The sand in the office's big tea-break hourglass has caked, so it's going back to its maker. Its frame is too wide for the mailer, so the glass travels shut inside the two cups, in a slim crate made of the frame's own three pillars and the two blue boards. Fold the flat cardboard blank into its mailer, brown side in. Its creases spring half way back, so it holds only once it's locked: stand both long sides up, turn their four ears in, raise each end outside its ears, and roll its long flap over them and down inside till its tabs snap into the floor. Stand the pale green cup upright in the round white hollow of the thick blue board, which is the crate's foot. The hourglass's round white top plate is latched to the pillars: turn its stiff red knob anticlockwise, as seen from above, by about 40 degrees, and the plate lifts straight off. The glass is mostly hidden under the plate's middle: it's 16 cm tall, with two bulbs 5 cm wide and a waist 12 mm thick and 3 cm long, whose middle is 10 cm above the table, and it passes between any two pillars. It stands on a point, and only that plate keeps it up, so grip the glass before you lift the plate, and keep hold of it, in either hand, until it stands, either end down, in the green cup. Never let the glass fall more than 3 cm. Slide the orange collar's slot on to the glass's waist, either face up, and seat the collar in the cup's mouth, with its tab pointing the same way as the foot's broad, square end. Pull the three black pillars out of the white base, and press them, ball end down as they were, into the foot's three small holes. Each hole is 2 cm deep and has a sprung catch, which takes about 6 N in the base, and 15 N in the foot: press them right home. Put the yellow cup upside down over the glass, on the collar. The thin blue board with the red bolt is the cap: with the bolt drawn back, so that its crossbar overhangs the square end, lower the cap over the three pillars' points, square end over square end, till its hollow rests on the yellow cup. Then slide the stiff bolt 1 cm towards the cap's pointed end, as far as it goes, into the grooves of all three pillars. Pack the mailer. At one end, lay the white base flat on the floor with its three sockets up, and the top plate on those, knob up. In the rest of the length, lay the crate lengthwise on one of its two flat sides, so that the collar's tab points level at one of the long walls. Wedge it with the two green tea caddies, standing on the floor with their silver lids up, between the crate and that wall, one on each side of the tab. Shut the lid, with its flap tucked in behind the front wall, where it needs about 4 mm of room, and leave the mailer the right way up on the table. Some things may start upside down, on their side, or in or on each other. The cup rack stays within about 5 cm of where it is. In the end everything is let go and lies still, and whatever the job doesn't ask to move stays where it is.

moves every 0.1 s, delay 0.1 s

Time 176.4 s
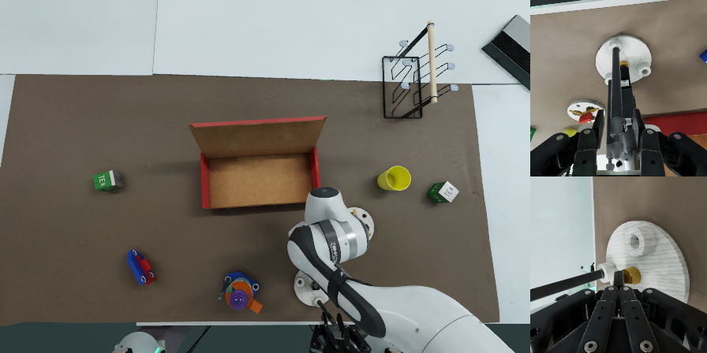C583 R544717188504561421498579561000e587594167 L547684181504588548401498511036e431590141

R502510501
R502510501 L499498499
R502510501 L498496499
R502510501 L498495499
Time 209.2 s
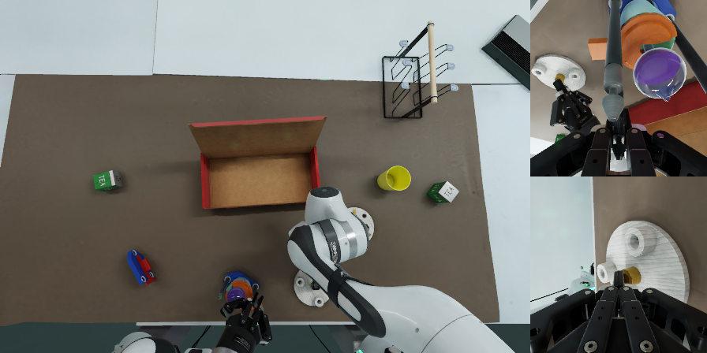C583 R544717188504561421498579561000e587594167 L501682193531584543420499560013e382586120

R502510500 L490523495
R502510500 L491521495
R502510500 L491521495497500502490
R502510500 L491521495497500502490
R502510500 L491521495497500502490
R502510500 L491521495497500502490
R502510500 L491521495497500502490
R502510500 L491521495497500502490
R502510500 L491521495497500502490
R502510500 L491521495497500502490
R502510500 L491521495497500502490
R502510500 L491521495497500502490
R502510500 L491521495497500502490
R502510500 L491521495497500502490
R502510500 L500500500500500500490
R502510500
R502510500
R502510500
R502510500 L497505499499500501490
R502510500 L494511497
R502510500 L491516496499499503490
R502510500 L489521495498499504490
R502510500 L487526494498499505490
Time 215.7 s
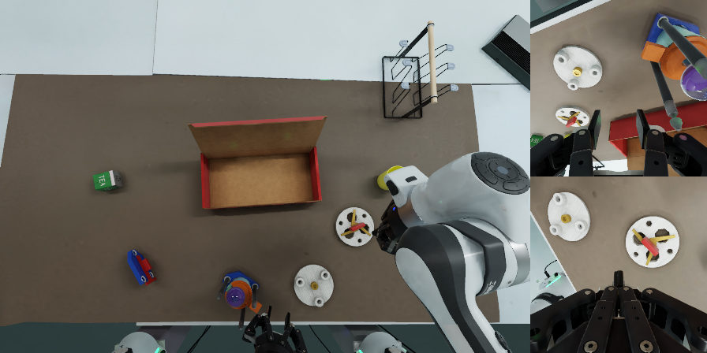C583 R576668234494597475543525586000e601583135 L516679187515592535405503531044e398583128

R527473500516513494500 L543520500487487501500
R524477497516513494500 L542522500487487500500
R521480495516513494500 L542523500487486500500
R518483493515513495500 L540523500488487500500
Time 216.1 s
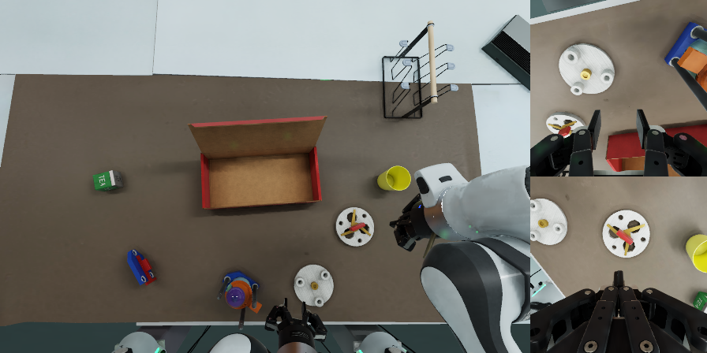C583 R582661239497599490553510584000e603582128 L527688189509596528401504516044e414585137

R513488489511510496500 L539525500487487500500
R509492486507507497500 L539527499487486500500
R506496485505505497500 L537526499487487500500
R505497486503504497500 L532525498488487500500
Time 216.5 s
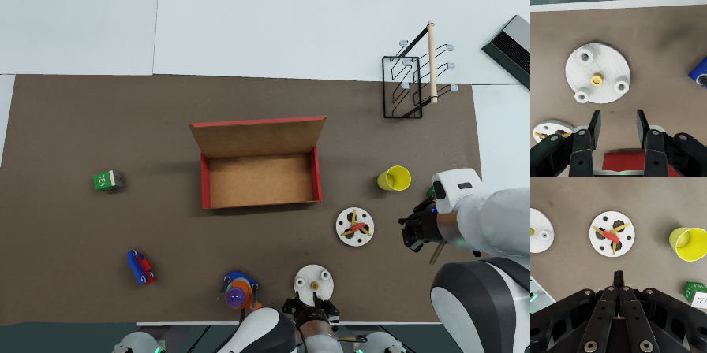C583 R584659240498600497558503581000e603582123 L535699191504598519400504502044e427589144

R505498486503503497500 L528521496488488500500
R504497486503503498500 L523515495489489500500
R503496487503502498500 L519509494491491500500
R502494490502502499500 L515502494493494499500
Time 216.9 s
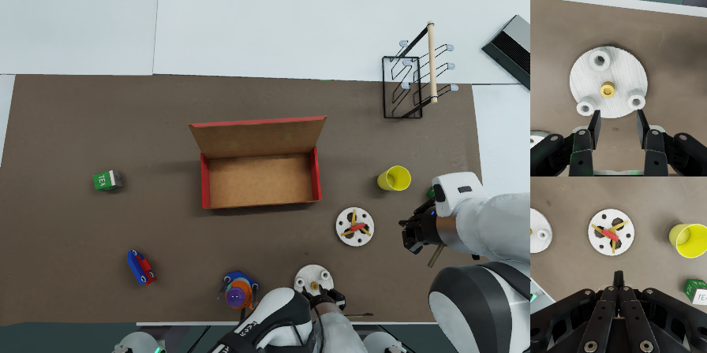C583 R585660238500600498560502580000e603583121 L541708192501599512401502489044e436594150

R502495493 L513500493493494499500
R501497498 L510498492492494499500
L509499492492494499500
R500501503 L509499493492494499500
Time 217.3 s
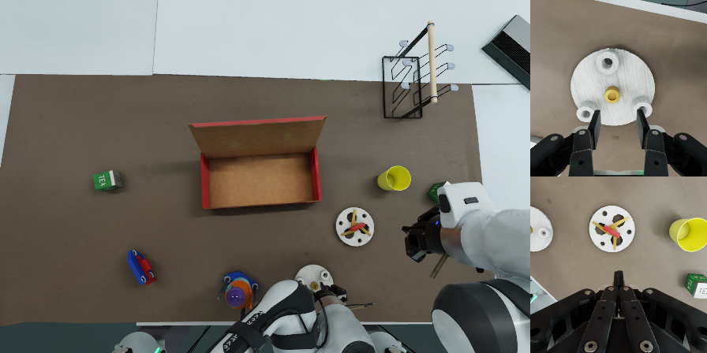C583 R586658235500600500561500579000e603583117 L542711192499600508401501483044e439596152

R499501504 L510500493492493499500
R499501504 L510500492492493499500
R499501504 L510498492493496499500
R499501504 L510495492495498498500
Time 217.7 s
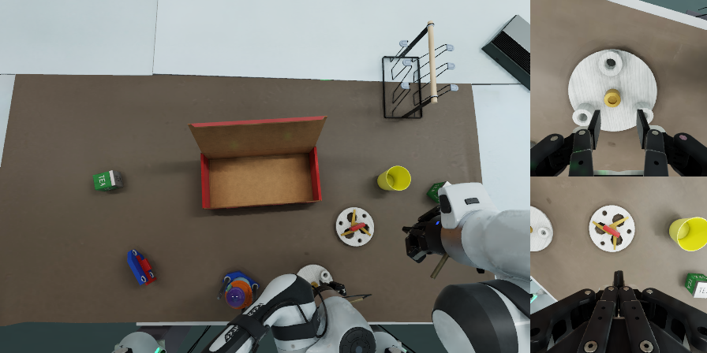C583 R586658235500600500561500579000e603583117 L542714192498600503403499477044e440597154

R499501504 L509492492496499498500
R499500504 L509490491496499498500
R499499503 L509489491496500498500
R499498503 L508489491496500498500
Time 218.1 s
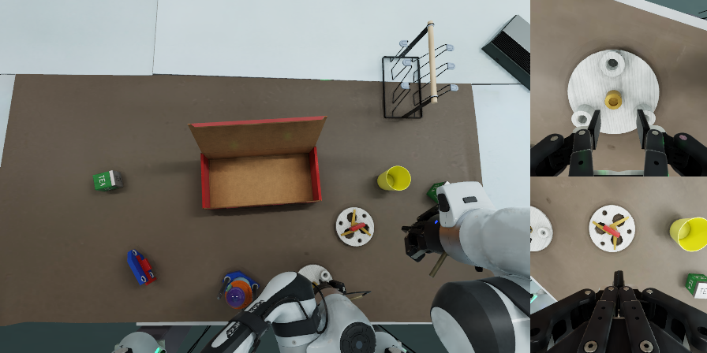C583 R586659236500600500561500579000e603583117 L543714192498600502403499475044e441598154

R499498501 L507491493497501498500
L504493494
L501496496
R500500498 L499498497
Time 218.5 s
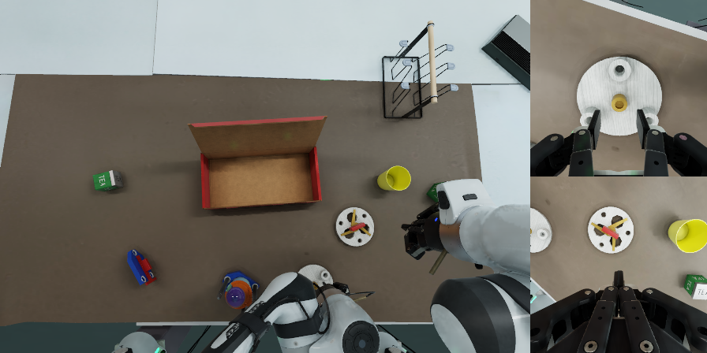C583 R586658237500600500561500579000e603583118 L545712190500600499403500475044e441598154

R500500498 L498499499
R500500498 L498499500
R500500498 L497499501
R500500498 L497499501
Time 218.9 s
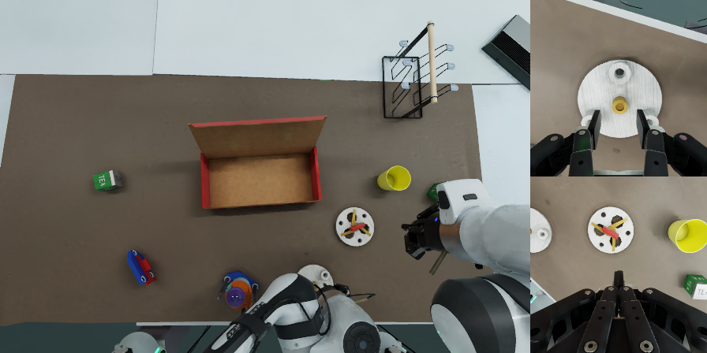C583 R586658237500600500561500579000e603583118 L545712190500600499403500476044e441598154

R500500498 L497499501
R500500498 L497499501
L498499500
L498499500
L498499499
L498499499
L498506498
L497512498
L497516498501499501500
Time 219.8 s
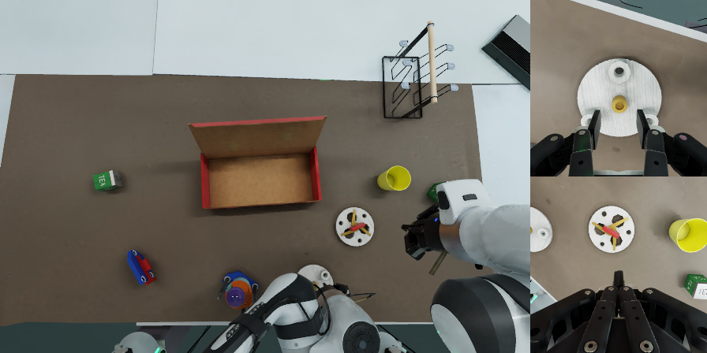C583 R586659236500600499561500579000e603583118 L544713190500600499403499476044e441598154

L500517499
L503516500
L505515502
L506516503
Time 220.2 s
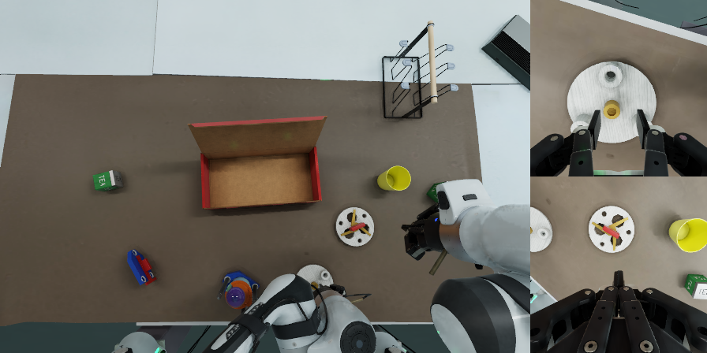C583 R586659236500600499561500579000e603583118 L542715189498600499403498476044e441598154

L507518504
L508517504
L508517504
L509516504
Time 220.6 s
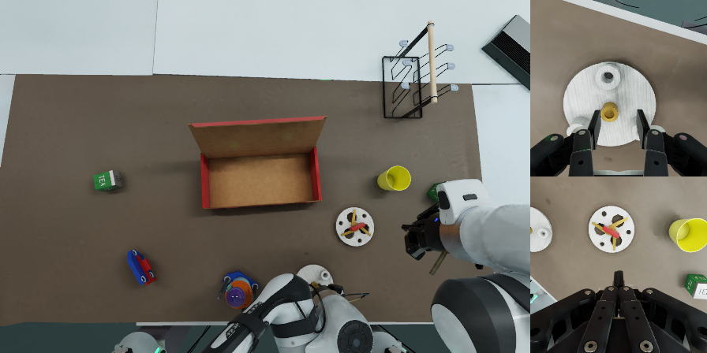C583 R586659236500600499561500579000e603583118 L542717189498600499403498476044e441598154

L509514504
L509513504
L509512504
L509511504
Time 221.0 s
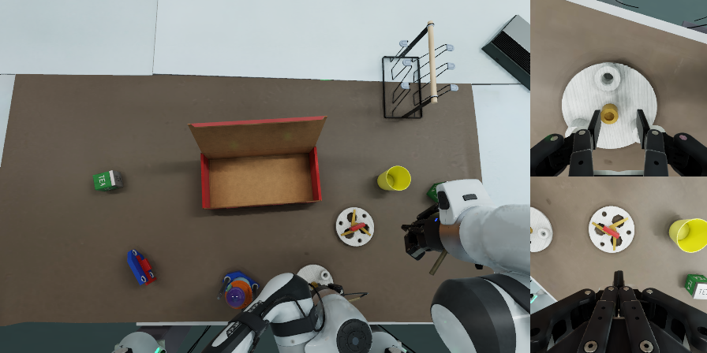C583 R586659236500600499561501579000e603583118 L542718189499600499403498476044e442598154

L507510503
L505507503
L504503504501500500460
L503499504501500500460
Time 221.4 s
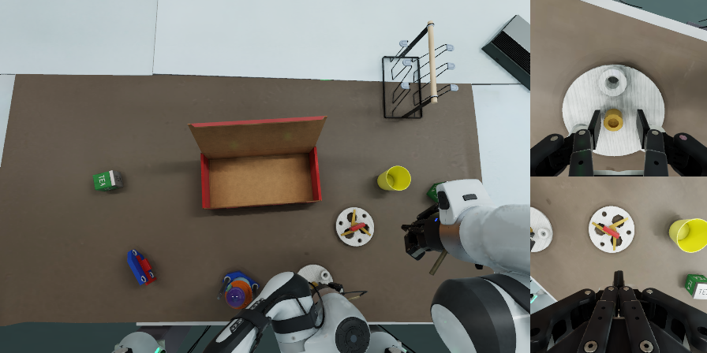C583 R586659236500600499561501579000e603583118 L543721189499600499403499475042e443599155

L503497503501500500460
L501497502500500500474
L500498501500500500478
L500499500500500500478
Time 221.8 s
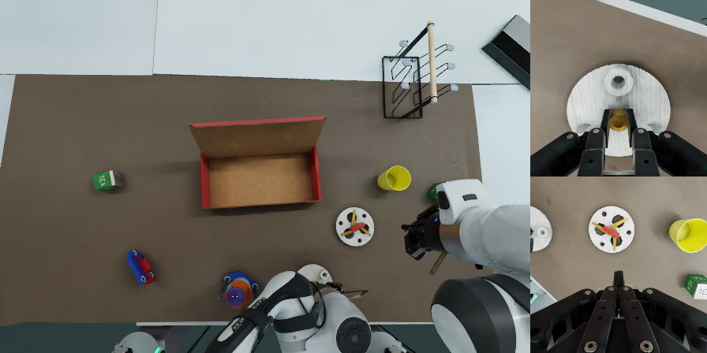C583 R586659236500600499561501579000e603583118 L544721189500600500403500475022e444600155

L500499500500500500478
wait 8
L499484500
L499470500
R498506499500494500540 L493459507500495500490
R497512499500489500540 L485452513500490500490
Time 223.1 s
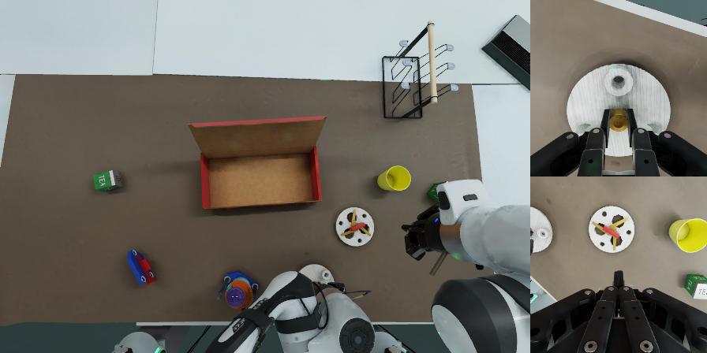C583 R586658236500600499560501580001e603583118 L545716190500600500403500474022e442599155

R496517499501486500540 L478452517499487500490
R494525500501485500529 L471457521499486500490
R493530502502484500516 L468463523498485499490
R493533502502484500500 L467469524498484499490
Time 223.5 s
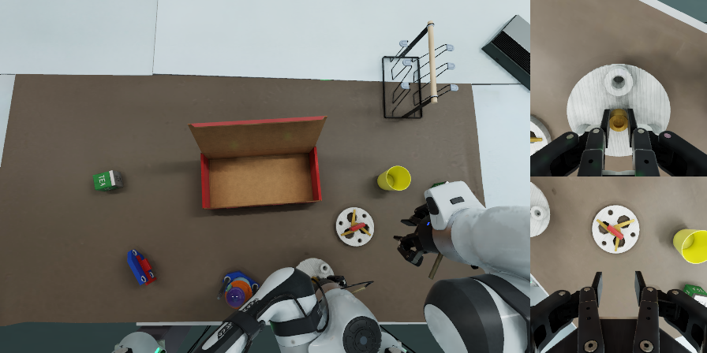C583 R584664235500600498546502589042e604583118 L540704199499600502408500461022e438596154

R494535503502484500500 L465474524497483499490
R494535504502484499500 L464477523497483498490
R495535505502484499500 L464478521496483498490
R495536506501484499500 L464479521496484498490
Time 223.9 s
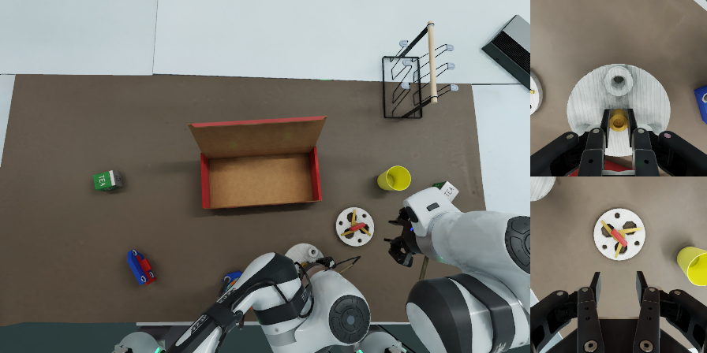C583 R582673234499600499531501595042e604583118 L532698211498600503416500446023e433594154

R496537507501483499500 L463479521497484498490
R496538508501483499500 L464479520497483497490
R497538508501483499500 L464481520497483497490
R497538508501483498500 L464482520496483497490
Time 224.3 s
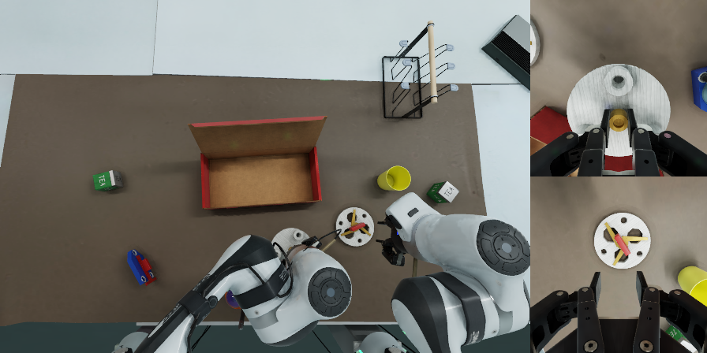C583 R580682233499600499514501599042e604583120 L523693222497600503426500433023e430592155

R497538508501483498500 L464483520496484497490
R498538508501483498500 L465484521496484497490
R499538509501483498500 L466484522497483496490
R500538509501483498500 L468484522497483496490
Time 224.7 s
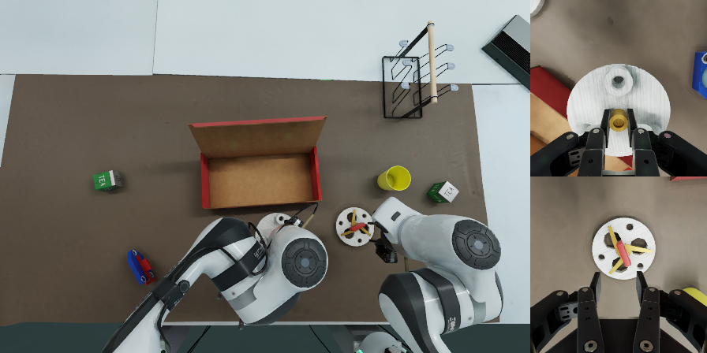C583 R579692233498600499497501600042e604582124 L512690233497600503438500422023e426591156

R501536509501483498500 L469485522497483496490
R502534508502483497500 L470485523497484496490
R502532508502483497500 L471486523497484496490
R502528508502483497500 L472487524496484496490
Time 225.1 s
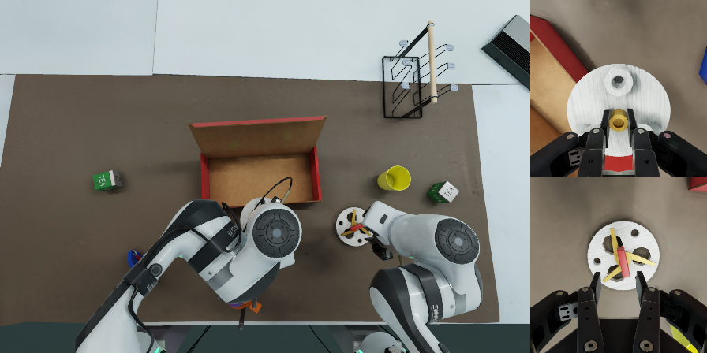C583 R578701233498600499480501598042e604582129 L502688244497600503452501412023e424591158

R502524508501482498500 L472489525496484496490
R502522508501482498500 L474491526497484496490
R502516508501487498500 L475495528497483496490
R502512508502493498500 L477500529497483496490
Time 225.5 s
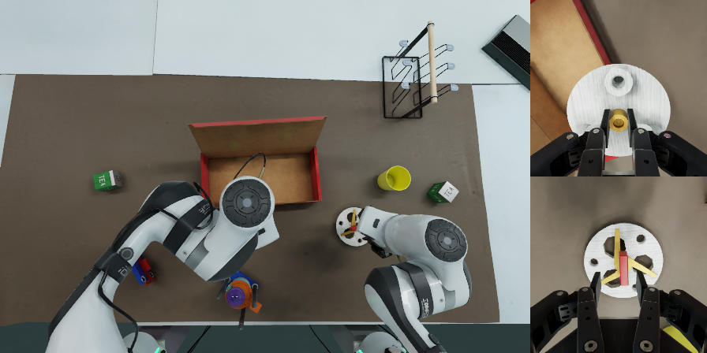C583 R578706233498600498464501593042e603582131 L492685254496600503467502406023e422591160

R502509508502496498500 L479503530497484496490
R502507508502498498500 L488504521497489496490
R502507508501498498500 L492508518497489496490
R502507507501498498500 L495509515497489496490
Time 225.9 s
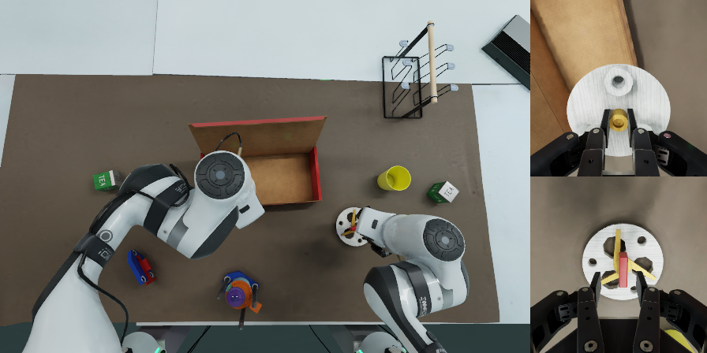C583 R578706233498600499462500592042e603582133 L484686263496600503480502402023e422592163

R502506506 L496510514497488496490
R501505505 L496509514497489495490
R500503504 L499507511498492495490
R500500503 L502507508498492495490
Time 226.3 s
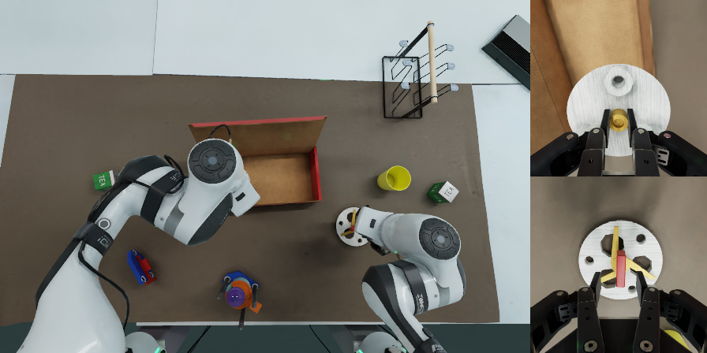C583 R579709234500600500460500592042e603582134 L480689267496600501491501400023e423594165

R500498503 L504507505499492495490
R500497502 L506507504499492495490
R500498501 L506508504499492495490
L506509504499492495490
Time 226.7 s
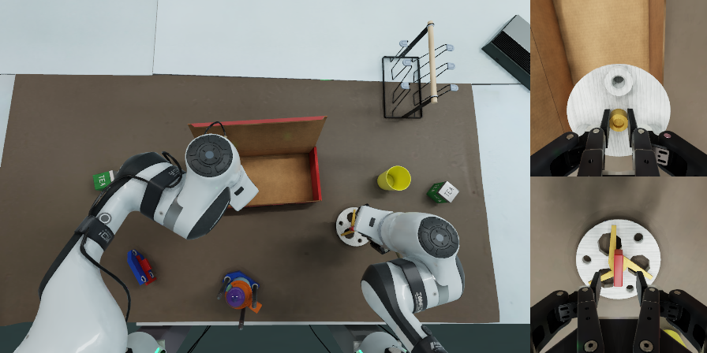C583 R579708235500600500460500592042e603582135 L479692268496600501498500400023e423595167

L505509504499492495490
L506507503500493495490
L506504502500495495490
L506502501500497495490
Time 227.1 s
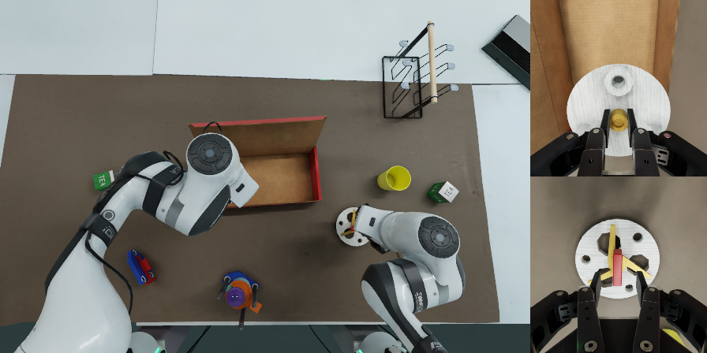C583 R579708236500600500460500592042e603582135 L479694269496600501504501400023e424595168

L506500500499498495490
L506500500499499495490
L505500500499500496490
L503501499
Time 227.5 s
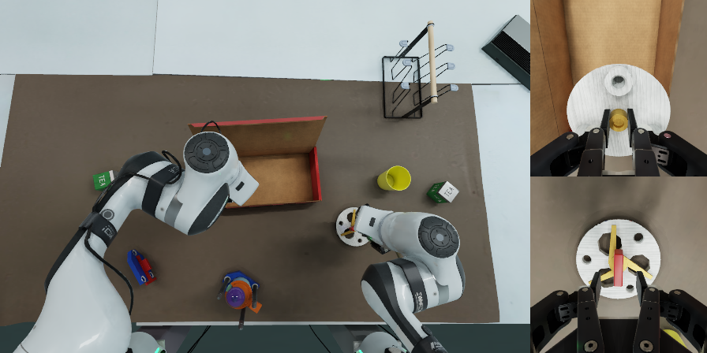C583 R579708235500600500460500592042e603582135 L480694269499600500507500400023e424596168

L502501498
L502501498
L501501498
hold
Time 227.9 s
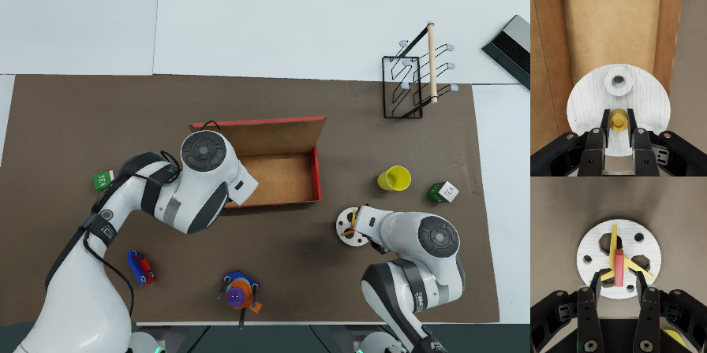C583 R579708235500600500460500592042e603582135 L481694269500600500506500400023e424596168

hold
hold
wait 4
R501508500 L500509500
R501517499500499500500 L500519500
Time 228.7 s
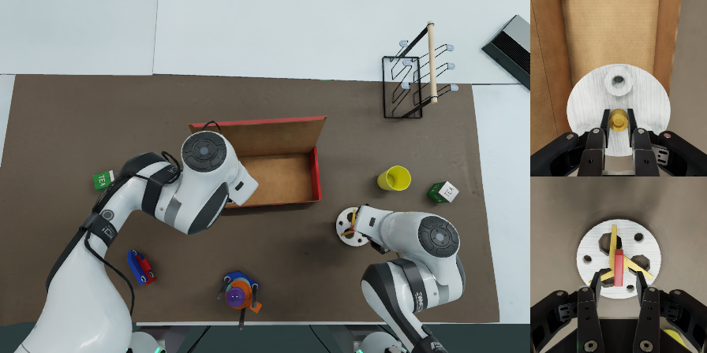C583 R579708235500600500460500592042e602582135 L481694269500600500505500400023e424596168

R501521500 L500533500
R501522501 L500543500
R501517501 L501536500
R501514501 L501535501
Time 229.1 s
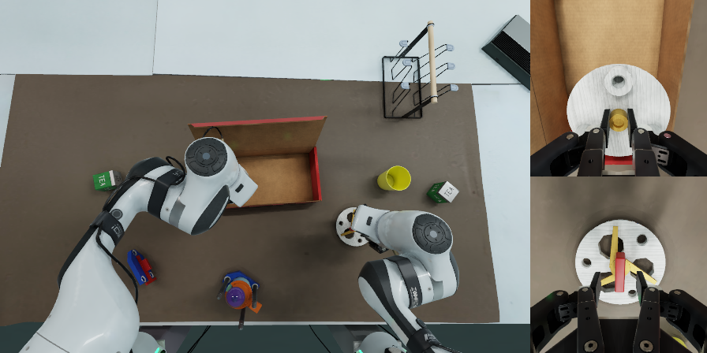C583 R579713235501600498460502592042e602583138 L480705269500600500506500400023e426597170

R501512500 L502532501
R501509500 L502523501
R501508500 L502521500
R500507500 L502519500
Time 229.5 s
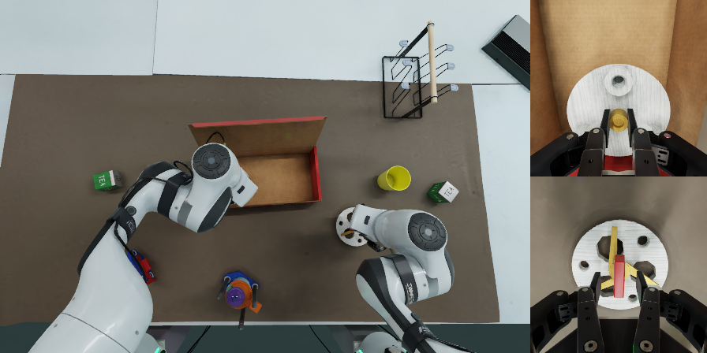C583 R579715235501600498461502592042e601583140 L480713269500600500506500400023e428600172

R500506500 L502513500
R500505500 L498510499
R500504499 L495506499
R500503499 L492504499
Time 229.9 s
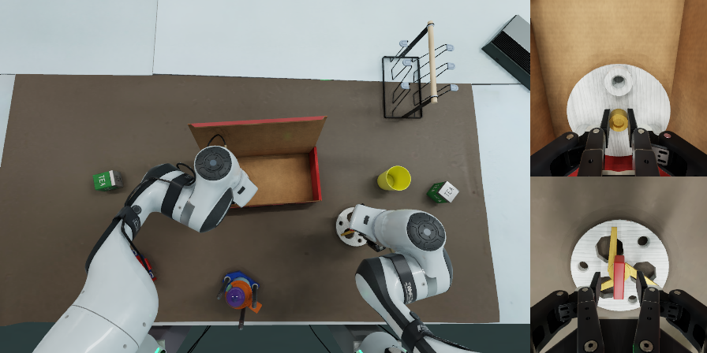C583 R579716235501600498461502592042e601583141 L480717269500600500506500400023e429601173

R501503499 L490502499
L491501500
L492500499
L494499498
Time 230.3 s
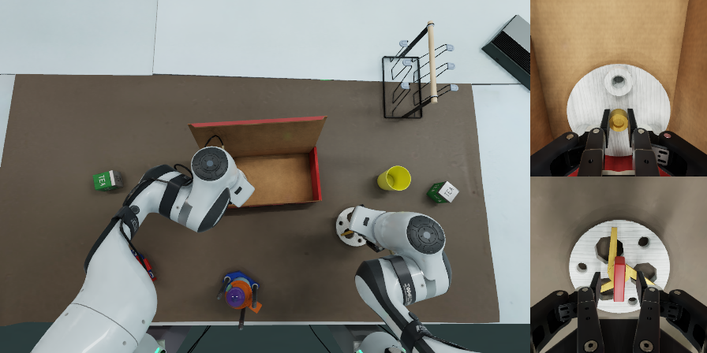C583 R579717235500600499460501592042e601583141 L477719269499600500505500400023e428601174

R500498500501500500460 L496500498
R499498500501500500460 L497500498
R499498499500500500460 L497501498
R500498498500500500475 L497502498
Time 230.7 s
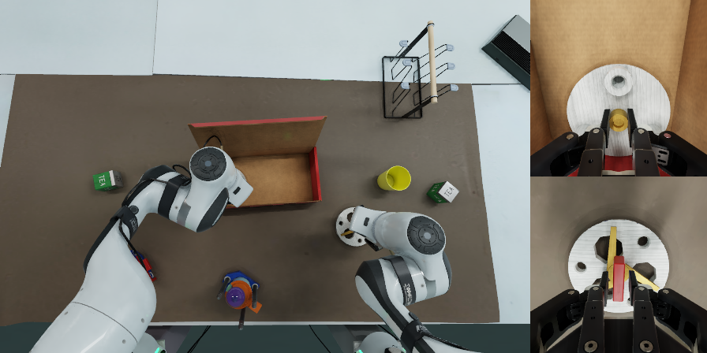C583 R579717235500600500459500591013e601583141 L477719269500600500505500400023e428601174

R500498499500501500487 L498502498
R500498499500501500487 L498502498
R500498499500501500487 L498501499
R500498499
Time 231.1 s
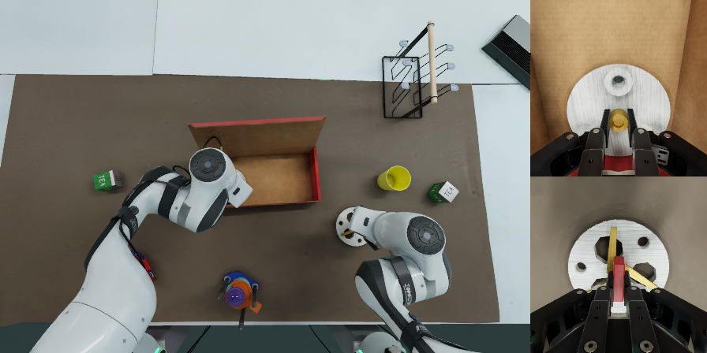C583 R579717235500600500459500591013e601583141 L477720269500600500506500400023e428601174

R500498499
R500498499
R500498499
R500498499
R500498499
L501500498
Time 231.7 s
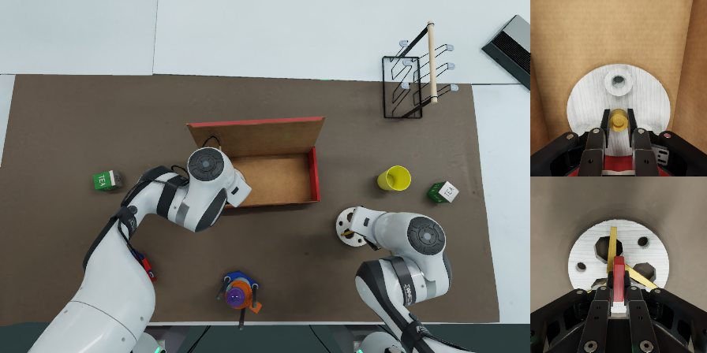C583 R579717235500600500460500592013e601583141 L476720269500600500505500400023e428601174

L501500498
L501500498
L501500498
L501500498
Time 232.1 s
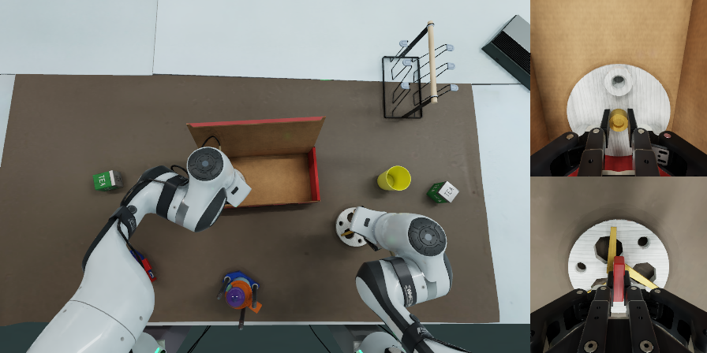C583 R579717235500600500460500592013e601583140 L476720269500600500505500400023e428601174

hold
hold
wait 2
L500500499500499500514
L500500499500499500513
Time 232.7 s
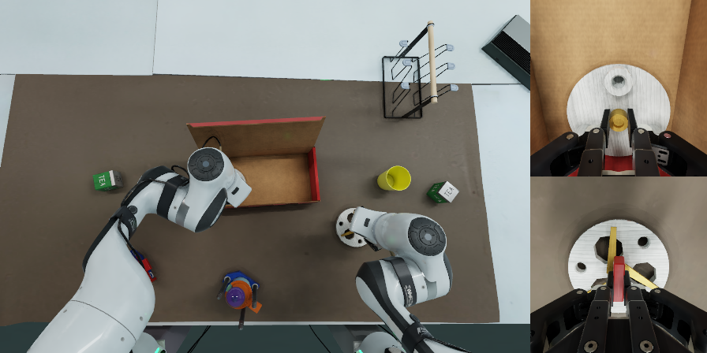C583 R579717235500600500460500592013e601583140 L476720269500600500505500400023e428601174

L500500499500499500513
L500499499500499500506
L499498501
L499498502
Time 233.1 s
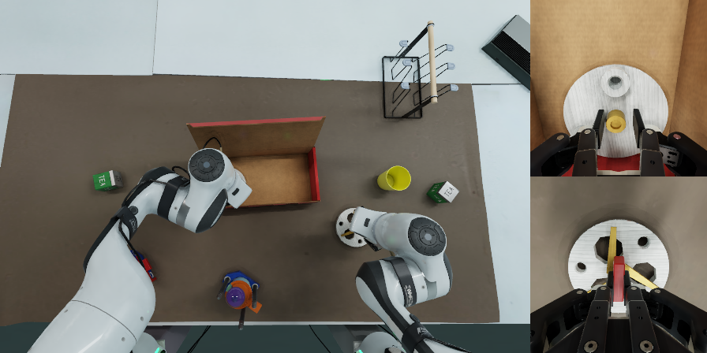C583 R579717235500600500460500592013e601583140 L477720268500600499505499400035e428601174

L499498502
L499498502
L499498501
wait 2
R500485501 L499490500
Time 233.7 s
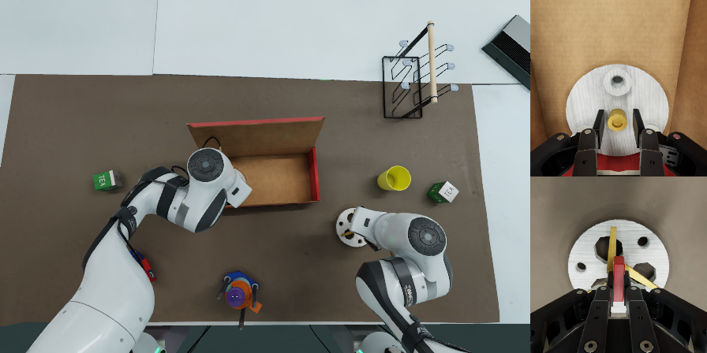C583 R579717235500600500460500592013e601583139 L477720269501600500506500400035e427600173

R500470500 L499481500
R495449502 L499467500
R490434504 L498456499
R477430507 L498448499
